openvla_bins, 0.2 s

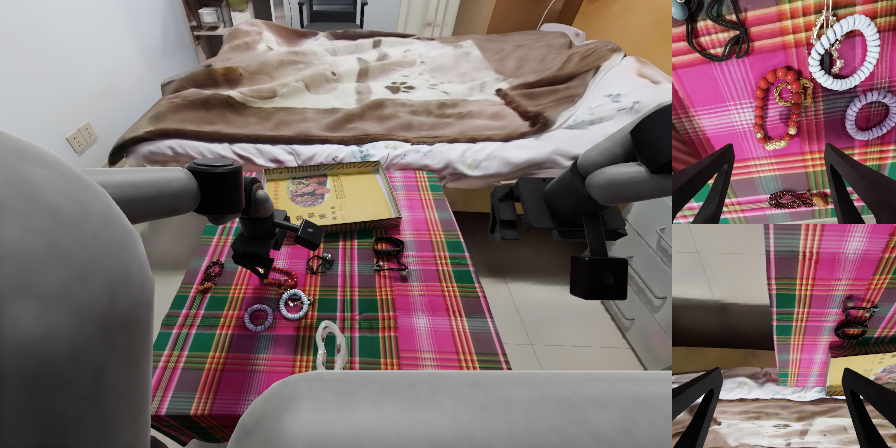R 265 14 420, 2 43 90, -100 0 2, 89. L -128 69 582, 1 70 72, -20 71 -68, 67. Base. Camera 528, -1 -70 -72

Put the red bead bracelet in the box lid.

128 128 128 128 128 128 253 128 129 131 128 129 128 191 128 128 128
